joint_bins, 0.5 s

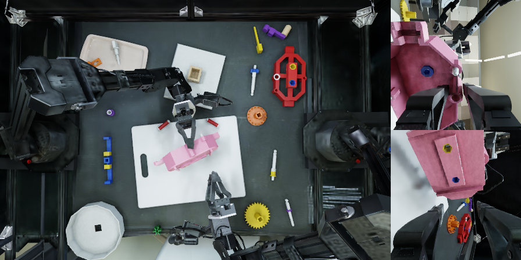R joints 40 36 0 -60 99 56, -101 -63 115, 92 24 -30, 34 -12 93, 44. L joints 26 47 0 -92 103 45, -15 0 135, -94 -27 21, 21 3 98, 20. Camera 15 -8 701, 3 -1 -100, 0 -100 1

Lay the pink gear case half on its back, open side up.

117 108 136 177 123 165 153 128 128 127 128 128 127 0
